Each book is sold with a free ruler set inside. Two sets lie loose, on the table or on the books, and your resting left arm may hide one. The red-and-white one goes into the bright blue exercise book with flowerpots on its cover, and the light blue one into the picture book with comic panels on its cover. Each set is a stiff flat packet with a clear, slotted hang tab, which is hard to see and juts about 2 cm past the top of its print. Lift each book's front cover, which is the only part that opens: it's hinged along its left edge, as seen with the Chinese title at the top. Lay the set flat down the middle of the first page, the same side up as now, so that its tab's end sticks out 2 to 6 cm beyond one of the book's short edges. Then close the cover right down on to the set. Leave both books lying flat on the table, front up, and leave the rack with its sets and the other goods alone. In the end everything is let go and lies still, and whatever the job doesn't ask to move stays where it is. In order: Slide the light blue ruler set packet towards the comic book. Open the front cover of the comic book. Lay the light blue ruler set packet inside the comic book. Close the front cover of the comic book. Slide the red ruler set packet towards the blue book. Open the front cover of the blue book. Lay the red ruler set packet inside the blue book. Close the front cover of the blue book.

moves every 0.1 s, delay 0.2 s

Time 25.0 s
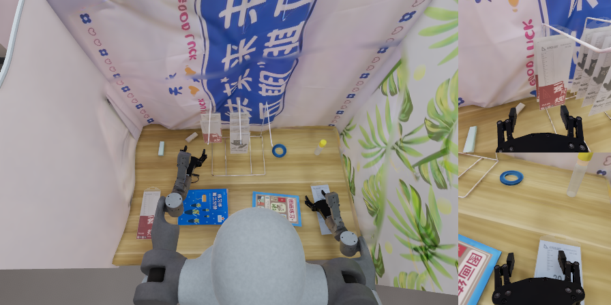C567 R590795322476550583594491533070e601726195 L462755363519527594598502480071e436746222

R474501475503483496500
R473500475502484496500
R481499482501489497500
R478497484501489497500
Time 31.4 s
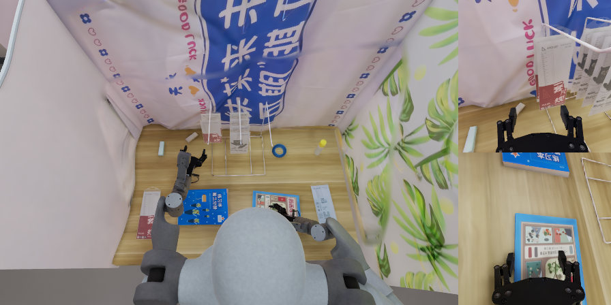C567 R540797301438571534508462592070e617723211 L462755363519527594598502480071e436746222

R500495499
R499498495
R500504495
R501508498
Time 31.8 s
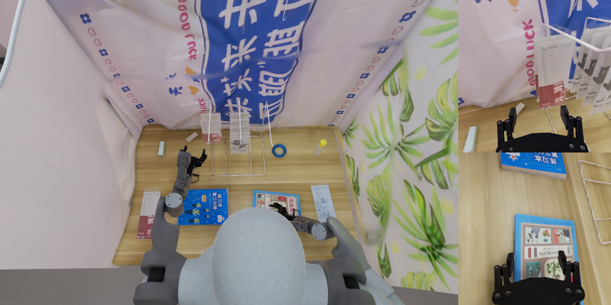C567 R540795301438570534508462592070e617723211 L462755363519527594598502480071e436746222

R500506503
R500502508
R500499507
R500497504
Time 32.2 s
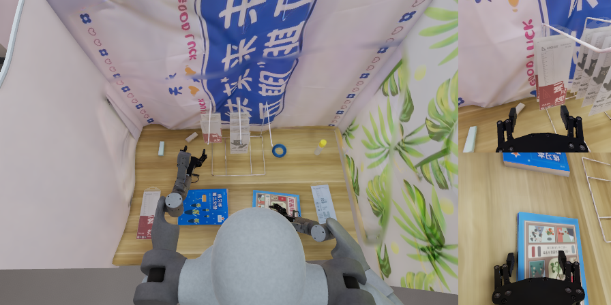C567 R540797301438571534508462592070e617723211 L462755363519527594598502480071e436746222

R499493503
R500488504
R500493500
R500500496
